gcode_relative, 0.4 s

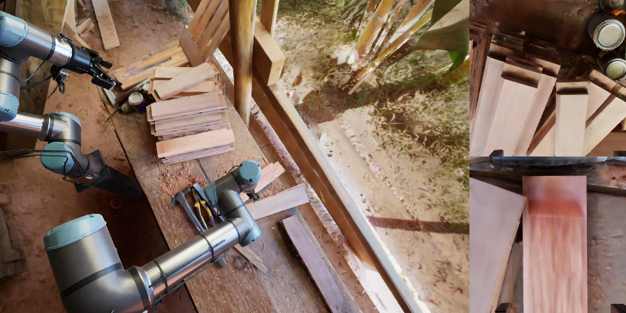R 607 -167 86, -1 0 -100, -10 99 0, 81. L 375 367 402, 46 1 -89, 0 100 0, 88. Camera 481 -303 1100, 15 27 -95, 87 -50 0

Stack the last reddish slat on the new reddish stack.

T1 G91 G1 X32.8 Y3.0 Z-31.6 A-0.2 B-0.2 C0.3 S81.4
